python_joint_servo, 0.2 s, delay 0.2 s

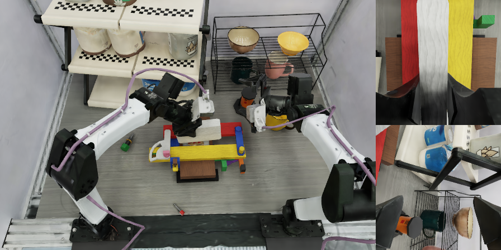R joints 2 77 55 -14 -60 -98, 361 -157 234, 37 89 -28, 49 7 87, 103. L joints -38 96 80 -39 32 42, 281 1 165, 5 -71 -70, -100 -3 -3, 28. Camera -193 21 953, 53 0 -85, -2 -100 -1
right.servo_j([0.034, 1.342, 0.952, -0.248, -1.043, -1.704])
right.gripper.move(0.103)
left.servo_j([-0.658, 1.680, 1.393, -0.689, 0.560, 0.729])
left.gripper.move(0.028)

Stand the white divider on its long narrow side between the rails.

right.servo_j([0.032, 1.350, 0.936, -0.251, -1.046, -1.704])
left.servo_j([-0.654, 1.686, 1.382, -0.687, 0.569, 0.735])
left.gripper.move(0.000)
